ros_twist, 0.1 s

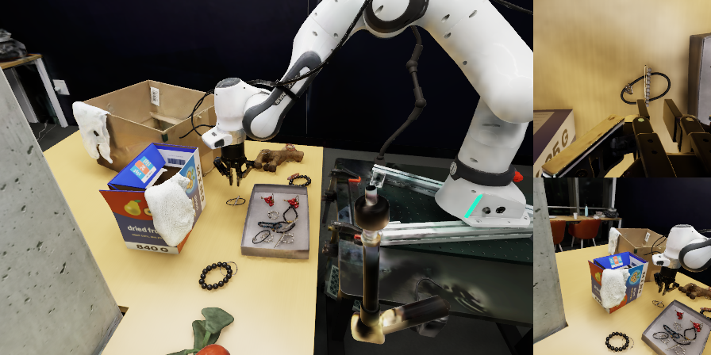R 682 -39 89, 2 -4 -100, -100 -2 -2, 21. Camera 404 752 683, 17 -80 -57, -98 -21 0

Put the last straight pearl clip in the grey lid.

twist: {linear: {x: 0.000, y: 0.000, z: 0.000}, angular: {x: -0.02, y: -0.01, z: 0.00}}
gripper: {position: 0.021}
